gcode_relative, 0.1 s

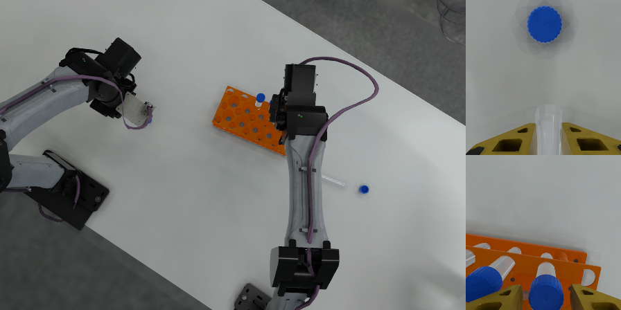R 440 -62 109, 28 10 -95, 35 -94 1, 31. L 239 300 44, -2 1 -100, -100 -3 2, 15. Camera 211 -50 971, 8 5 -100, 55 -84 0

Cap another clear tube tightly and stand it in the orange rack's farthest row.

T1 G91 G1 X-0.5 Y-0.2 Z6.2 A0.0 B0.0 C0.0 S31.1
T2 G91 G1 X0.0 Y0.0 Z0.0 A0.0 B0.0 C0.0 S4.4
